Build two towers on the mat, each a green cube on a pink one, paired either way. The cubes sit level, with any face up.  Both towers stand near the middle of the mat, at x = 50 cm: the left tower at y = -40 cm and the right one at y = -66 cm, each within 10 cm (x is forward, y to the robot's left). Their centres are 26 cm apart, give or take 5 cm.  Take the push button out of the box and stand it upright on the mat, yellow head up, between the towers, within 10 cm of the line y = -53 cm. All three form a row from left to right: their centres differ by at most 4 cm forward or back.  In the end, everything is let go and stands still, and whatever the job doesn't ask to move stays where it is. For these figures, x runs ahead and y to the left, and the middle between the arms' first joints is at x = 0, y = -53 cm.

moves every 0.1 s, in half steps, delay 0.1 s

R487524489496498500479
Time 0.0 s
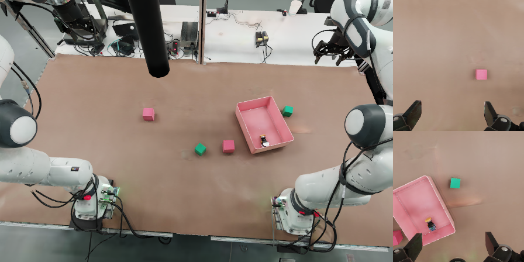C564 R648672414503599488599495485086e629617307 L386648425501600508600499497085e365613309

R474548476490494503479
R461568467486492503479
R455580461484490503494
R453580460486490503500
R452578458486490503500
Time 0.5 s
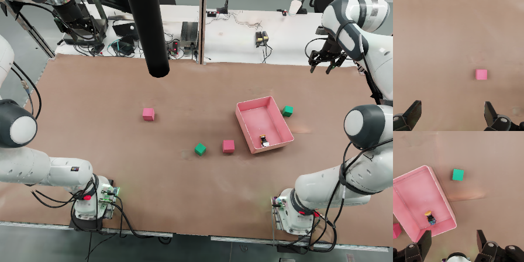C564 R643682410502598480599495489065e628617307 L386648425501600508600499497085e365613309

R454576457488490503500
R454574456488490503500
R454574456488490503500
R454574454488490503500
R454574454488490503500
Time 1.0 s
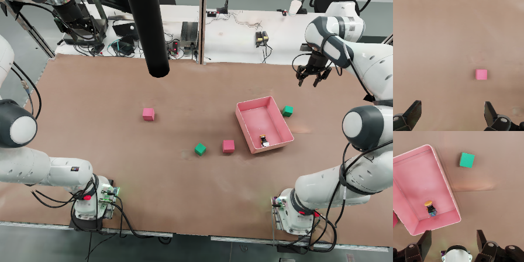C564 R635697403503595469600496495065e626617307 L386648425501600508600499497085e365613309

R454574456488490503500
R452576456486490503500
R452576458486490503500
R453580462486490503500
R453580464486490503500
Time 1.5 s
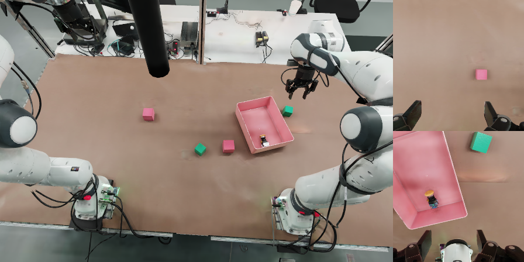C564 R627711394504592460600496502065e625617308 L386648425501600508600499497085e365613309

R453582464486492503500
R451580464486492503500
R451580462486492503500
R449580462486492503500
R449580462484494501500
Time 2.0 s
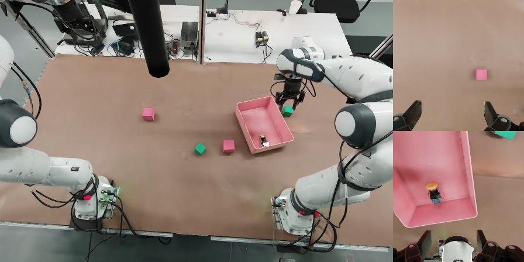C564 R620726387507587451600497510065e623619313 L386648425501600508600499497085e365613309

R449580462484494501500
R449580464484496501500
R449580464486496501500
R449574466486498499500
R453566470488498499500
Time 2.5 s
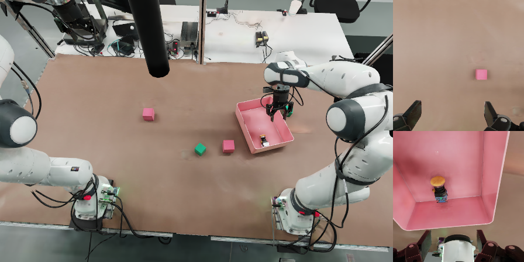C564 R612741380511581442599499517065e621623320 L386648425501600508600499497085e365613309

R460554475490500499500
R471536484
R475528488
R477522490
R475520490500504500500
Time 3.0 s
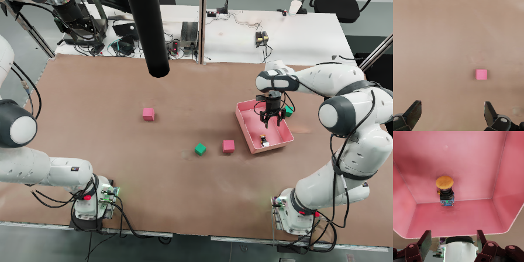C564 R608751376513577438598499520065e619626325 L386648425501600508600499497085e365613309

R475518488
R475520488
R477520488
R479520488500504500500
R479518488
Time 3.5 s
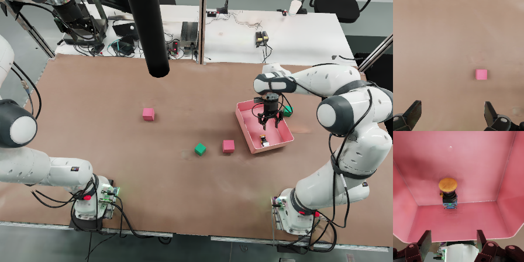C564 R606754374514577437598499521065e618627327 L386648425501600508600499497085e365613309

R481514489
R481510493
R484506495
R486502495
R486502495500506502500
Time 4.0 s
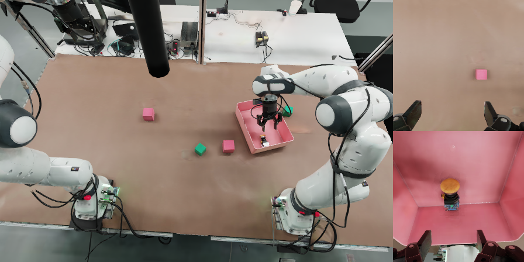C564 R605755374514576437598499521065e618628327 L386648425501600508600499497085e365613309

R486502495500506502500
R490502497
R494502496
R496500498
hold
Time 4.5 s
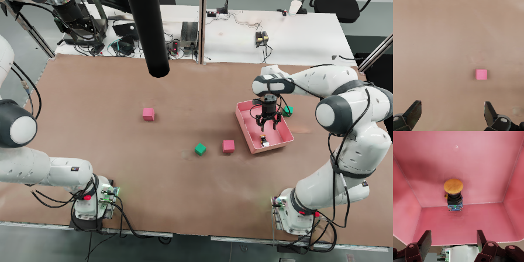C564 R603756373512576437598500519065e618628327 L386648425501600508600499497085e365613309

hold
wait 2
R502524496
R501550492
R503576488
R505594484498498498500
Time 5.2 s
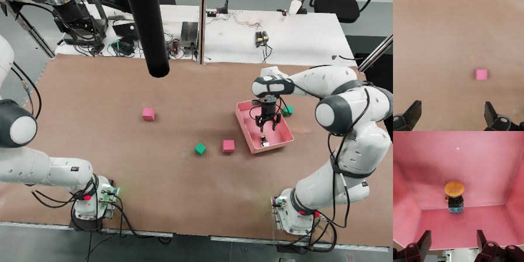C564 R603759373511577437598500518065e618629328 L386648425501600508600499497085e365613309

R505588488
R507584485
R509578485
R513562485
R515548483
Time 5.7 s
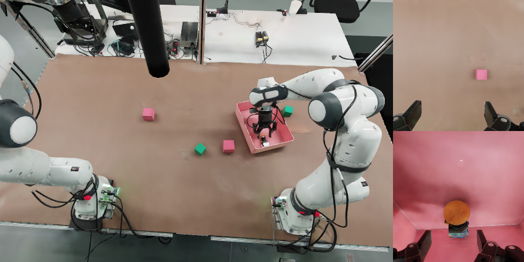C564 R602775369510576436598501517065e617634335 L386648425501600508600499497085e365613309

R517536485502494496500
R517528485502494496500
R517518491502494496500
R516510495502494496500
R516504501502494496500
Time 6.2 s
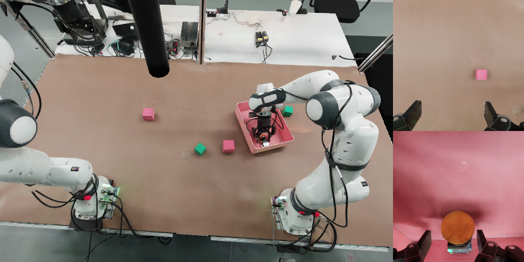C564 R602781366510576436599501517065e617636337 L386648425501600508600499497085e365613309

R516502503500494496500
R516502503500494496500
R516502503500494496500
R516502503500494496460
R512502501500496496460
R508502501500498498460
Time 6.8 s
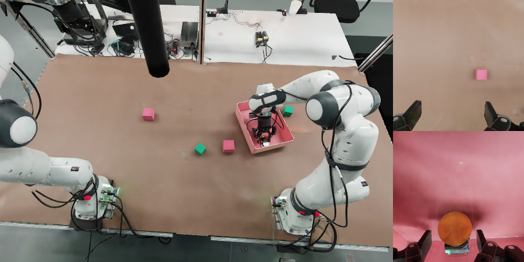C564 R604781366512577437598500519056e617636337 L386648425501600508600499497085e365613309

R504502500500500498460
R502500500500500500460
R504500500500500500460
R502500500500500500460
R502500500
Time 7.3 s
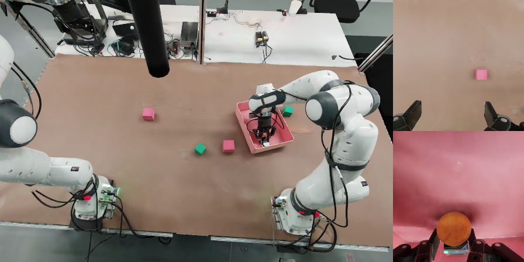C564 R604781366513577437598500519041e616635336 L386648425501600508600499497085e365613309

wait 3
R500468506
R501436510
R497390516
R494348523
R490322525
R489360517
R485364513
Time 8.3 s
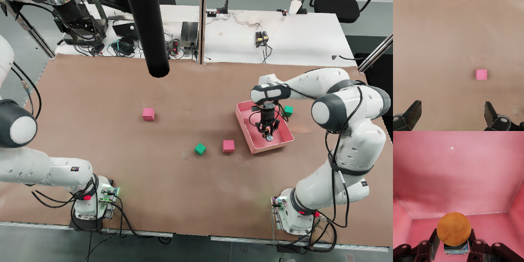C564 R605764370514576437598498520041e617630330 L386648425501600508600499497085e365613309

R484412501
R484444497496500506490
R482470495496500506490
R481482493496500506490
R481484493496500506490
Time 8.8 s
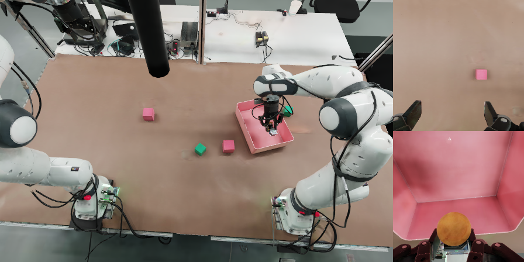C564 R606752372515577438598497520041e618625323 L386648425501600508600499497085e365613309

R481484493496500506490
R482486495496500506490
R484488499498502506490
R488490501498502506490
R496494500
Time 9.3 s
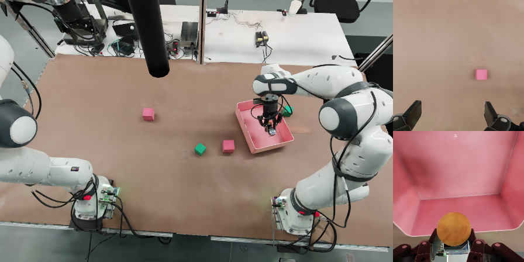C564 R604751371514576437598498520041e618625323 L386648425501600508600499497085e365613309

hold
hold
hold
hold
hold
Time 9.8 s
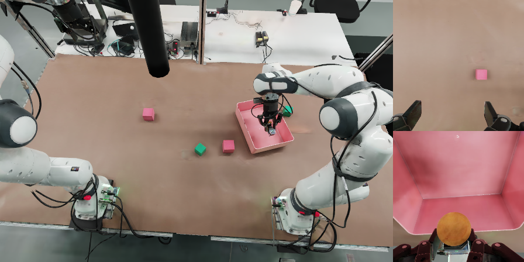C564 R603750371513576437598500519041e618625323 L386648425501600508600499497085e365613309

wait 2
R498472498510502501490
R496446500520504502490
R471434510533506505490
R449434520541506505490
R440450523541506505490
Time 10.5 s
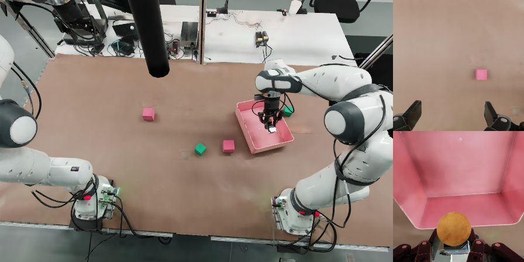C564 R601743373510581442598501518041e618622317 L386648425501600508600499497085e365613309

R428478526538508503490
R420502530538510501490
R417520535536510501490
R413530537536510501490
R413532539538510503490
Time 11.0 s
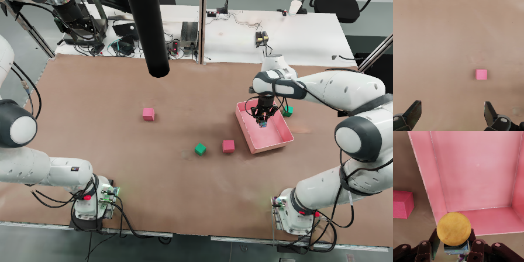C564 R587738378505593463599500516041e618617305 L386648425501600508600499497085e365613309

R415530539536510503490
R415530537538510503490
R415528539538510503490
R417528539538508503490
R419530539538508501490
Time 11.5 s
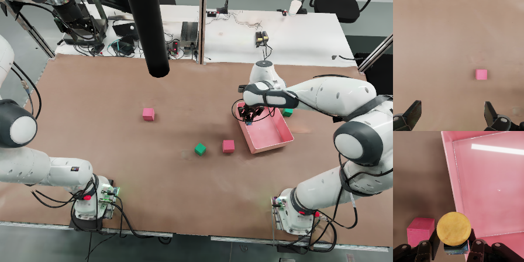C564 R570743385501599484599501511041e615617304 L386648425501600508600499497085e365613309

R421532542540508499490
R421534544538506499490
R415538545538506499490
R409542547538506499490
R407544548536506501490
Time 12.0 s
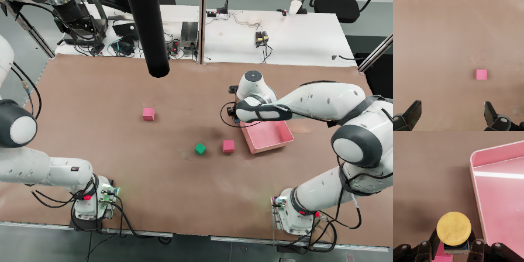C564 R556747391500600507600499506041e612617304 L386648425501600508600499497085e365613309

R403544546536506503490
R402544548536506503490
R402542552534504503490
R398542554534504503490
R396542556536504503490
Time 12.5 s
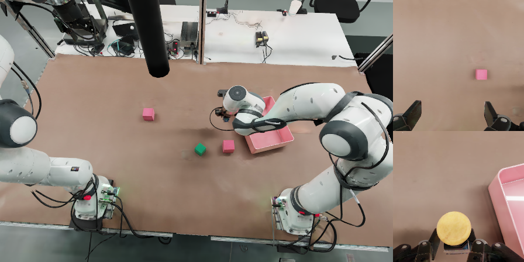C564 R542752397501595530600498501041e606621311 L386648425501600508600499497085e365613309

R396542554536504503490
R394546553536504503490
R392548553536502503490
R394550553534502501490
R398554552536502499490
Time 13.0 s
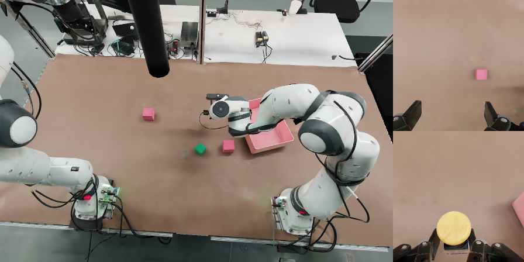C564 R526757405502586550600499497041e595628317 L386648425501600508600499497085e365613309

R400558552538502497490
R402558550538502497490
R407566546532502497490
R419568541524500498490
R431566538520498498490
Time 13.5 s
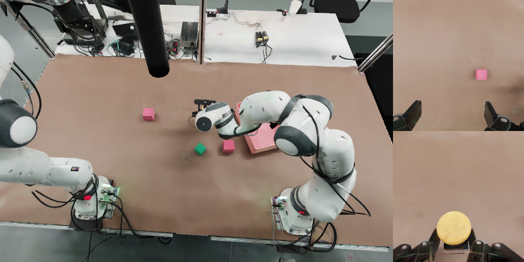C564 R511765411506575566600499492041e581639320 L386648425501600508600499497085e365613309

R443558535516496499490
R454546528514496499490
R466542521512496499490
R473538514510496499490
R479536510510494499490
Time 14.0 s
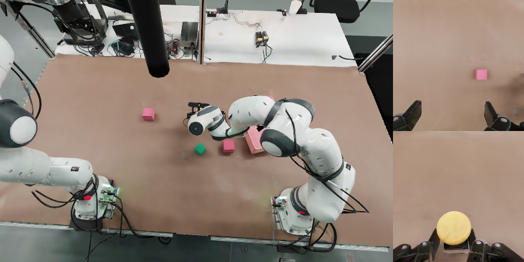C564 R505773415507572569600499491041e574648323 L386648425501600508600499497085e365613309

R481536508508494499490
R480536506508494499490
R480536506508494499490
R480536504508494499490
R480532504506494500490
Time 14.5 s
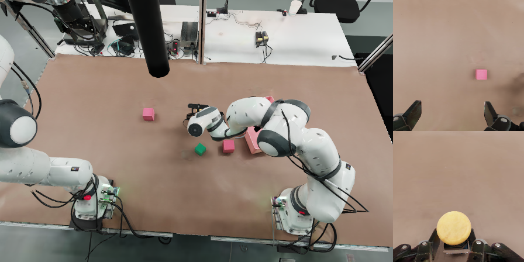C564 R504777416507572570600499491041e572650324 L386648425501600508600499497085e365613309

R480526504506494500490
R482520503506494500490
R482518503506494500490
R484518501506494500490
R484518501506494500490
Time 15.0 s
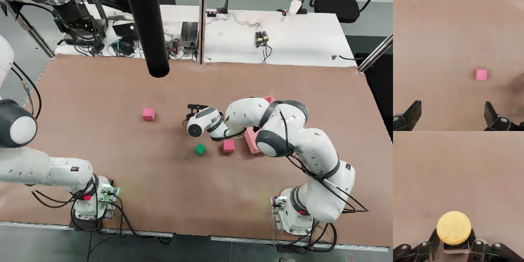C564 R504778416507571570600499491041e572652325 L386648425501600508600499497085e365613309

R486518501506494500490
R488516499
R490516499
R494516498
R494516498
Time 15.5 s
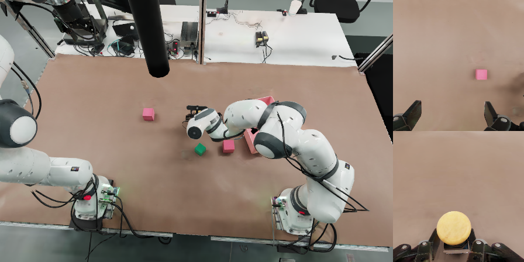C564 R502778416506569572600499493041e570653324 L386648425501600508600499497085e365613309

R494516498
R498508498498500502540 L510528497
R500502498498500502540 L518556495
R502500498498500502540 L520558494
R502492496498498502537 L525572488
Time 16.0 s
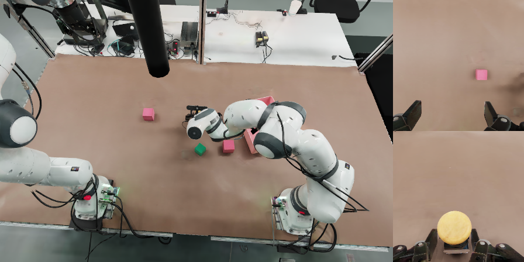C564 R502778416506569572600499493054e570653324 L387652426501600507600499496085e365613309

R499482492498498502526 L529576482500498500500
R501472488498498502514 L532584475
R501472488 L526566474
R504458478 L526568474
R508448469 L526570474502496498500
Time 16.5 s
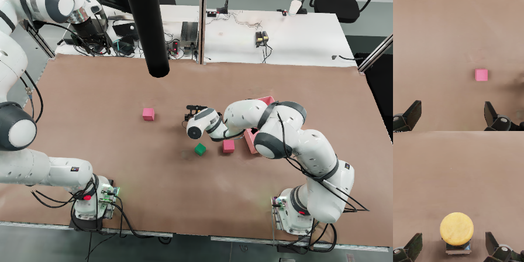C564 R502777416505569572600500493086e570652323 L392667426500600505600500495085e366613307

R513438461494500498500 L530578474
R519444460494500498500 L526564474
R532446447486500497500 L528568474500494498500
R541448435478500496500 L530570476500494498500
R548446424472500496500 L534578475502494496500
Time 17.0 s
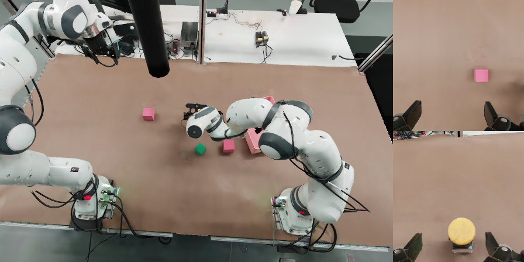C564 R501770414504569572600501494086e573647321 L396681424500600504600501496085e366613305

R543452434474498498500 L530562478
R553462432474498500500 L530566478
R560476427470496500500 L530570478500496498500
R568486418468496501500 L534578477
R559486429472496500500 L531564481
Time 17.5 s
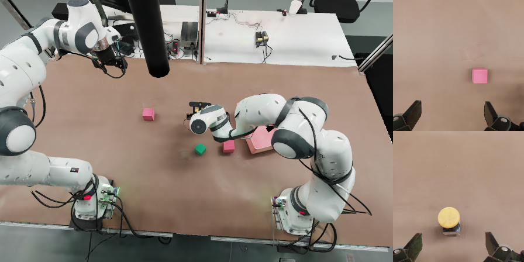C564 R506764405504578563600500494086e580638318 L400695422500600504600501496085e367613305

R559486429474496500500 L531568485
R560488425472496500500 L533574489500496496500
R564490419470496500500 L535586491500494496500
R555488431474496500500 L533574491498494496500
R557488431474496500500 L535578491498496496500
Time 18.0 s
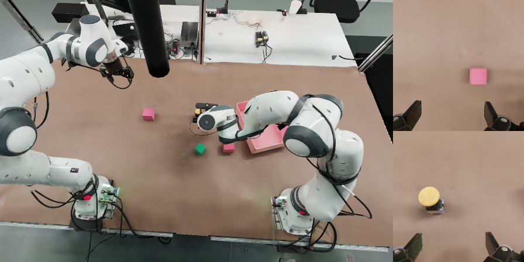C564 R514765396503586551600500494086e587632317 L404708420499600504600501496085e368613306

R558488427474496500500 L538580493
R564490421472496502500 L540588493
R555486431476496502500 L534572493
R557484431476496502500 L533574491498494498500
R559484429476494502500 L534578493
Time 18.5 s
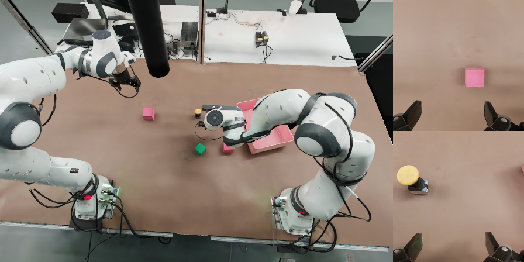C564 R523766387503592538600499494086e593628315 L409723418500600503600500496085e369613312

R562486423474494502500 L536586493
R553486434478494502500 L530574494
R555486433478496502500 L528578494
R557486431478496504500 L526580496498498502500
R562486427474494504500 L528588496
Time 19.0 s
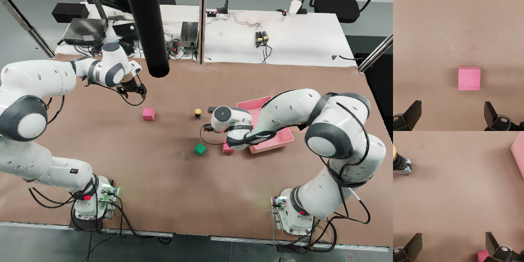C564 R530767378503597525600498495086e599624313 L414737416502600501600498498085e370615319

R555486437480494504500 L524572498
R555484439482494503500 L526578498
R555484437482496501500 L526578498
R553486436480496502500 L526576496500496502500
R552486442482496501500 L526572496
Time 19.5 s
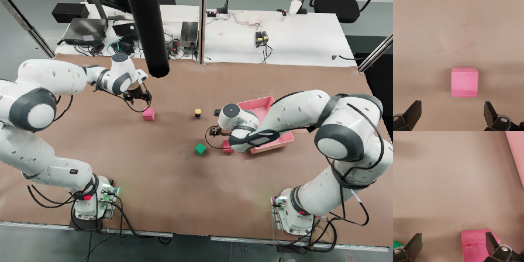C564 R538768369501599512600499496086e603622310 L419751415502600500600498498085e372618327

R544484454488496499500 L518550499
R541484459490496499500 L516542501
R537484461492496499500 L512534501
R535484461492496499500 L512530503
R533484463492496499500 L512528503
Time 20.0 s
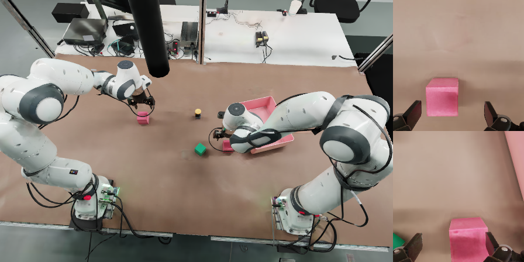C564 R542768364500600505600500497086e605620308 L421760414502600499600498499085e374621334

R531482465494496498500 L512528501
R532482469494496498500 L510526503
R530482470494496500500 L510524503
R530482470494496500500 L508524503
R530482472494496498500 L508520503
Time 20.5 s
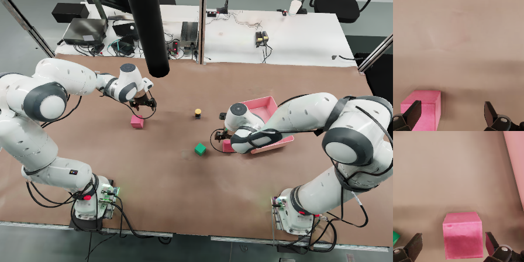C564 R544768362500600502600500497086e606619307 L423764414502600499600498499085e375622336

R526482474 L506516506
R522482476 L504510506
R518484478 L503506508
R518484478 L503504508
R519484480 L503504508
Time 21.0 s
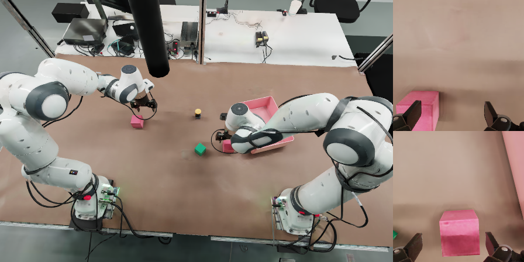C564 R545768361501600501600499497086e606619306 L423766413502600499600498499085e375623338

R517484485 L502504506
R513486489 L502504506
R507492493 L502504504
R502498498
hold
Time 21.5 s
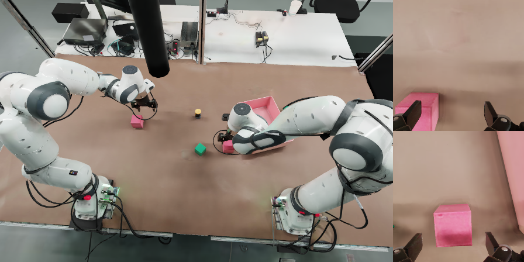C564 R548766358501600500600499499086e608617302 L424766414501600500600499500085e376623338

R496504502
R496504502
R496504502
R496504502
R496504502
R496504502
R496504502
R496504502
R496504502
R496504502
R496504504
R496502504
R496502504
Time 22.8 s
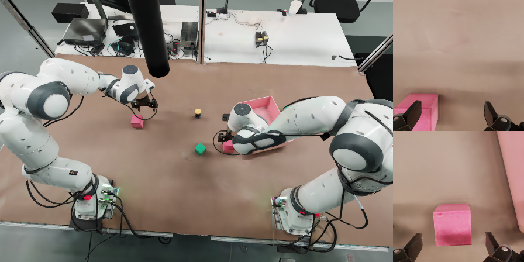C564 R548766358501600500600499499086e608617302 L424767414501600500600499500085e376623339

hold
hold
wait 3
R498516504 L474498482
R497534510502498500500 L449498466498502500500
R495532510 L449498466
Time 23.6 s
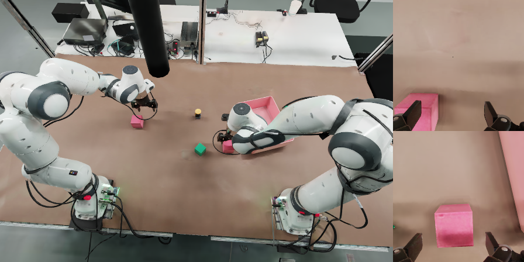C564 R548767358501600499600499499086e608618303 L423767414501600500600499500085e376623338

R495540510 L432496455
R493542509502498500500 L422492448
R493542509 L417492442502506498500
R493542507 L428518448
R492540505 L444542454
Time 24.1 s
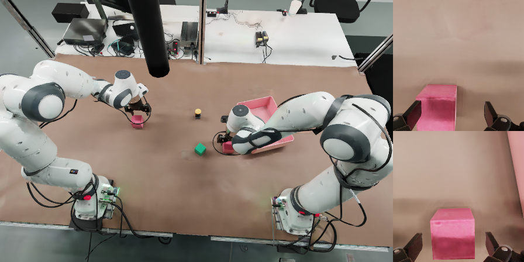C564 R548773359501600498600499501086e606620309 L412769408499600499600501499085e373621335

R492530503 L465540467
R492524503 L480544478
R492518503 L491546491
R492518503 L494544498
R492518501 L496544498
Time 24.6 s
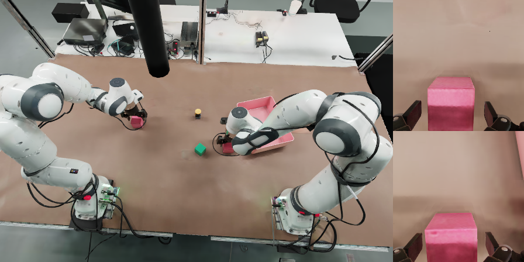C564 R548778360501600497600499501086e604623314 L407776403500600500600500499085e372621336

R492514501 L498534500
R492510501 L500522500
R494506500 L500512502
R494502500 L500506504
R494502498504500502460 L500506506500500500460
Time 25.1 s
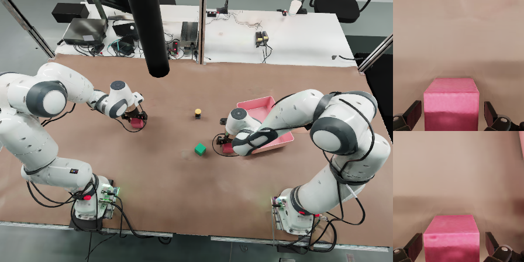C564 R547780360501600498600499501086e603624315 L407780402501600500600499498085e373623339

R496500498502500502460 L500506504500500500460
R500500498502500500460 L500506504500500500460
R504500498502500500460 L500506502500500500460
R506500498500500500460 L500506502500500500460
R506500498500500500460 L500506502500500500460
